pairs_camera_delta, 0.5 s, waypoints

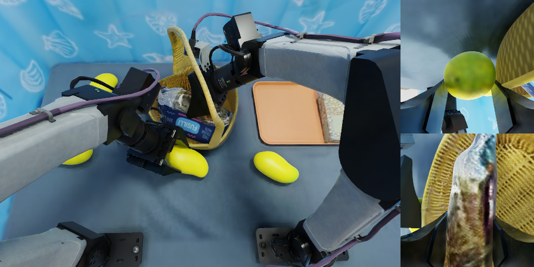R -17 -65 549, -82 26 51, 32 -53 78, 49. L -50 59 513, 34 38 86, 35 -90 26, 57. Camera 558, 1 -39 -92

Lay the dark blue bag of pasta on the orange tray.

R: position x=+3 y=-34 z=-35 rotation rx=-11.1 ry=-2.0 rz=+15.2 grip=-40 | L: position x=+0 y=+0 z=+0 grip=-40
